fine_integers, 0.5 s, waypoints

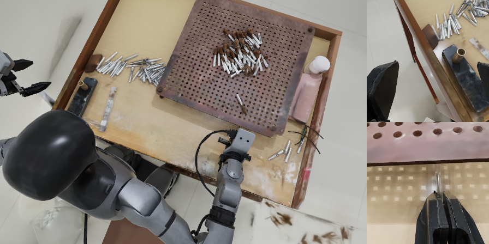R 285 -297 20, 82 9 -57, 8 -100 -4, 4. L 162 285 139, 77 -29 -57, -34 -94 1, 80. Camera 87 -193 749, 21 9 -97, 44 -90 1
28467,-29669,2029,-27192,-820,-14224,370,16158,28500,13885,26053,-4504,13544,7980

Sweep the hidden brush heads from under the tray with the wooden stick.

28995,-30528,2830,-27172,-1351,-14650,0,16159,28507,13899,26054,-4505,13551,7980
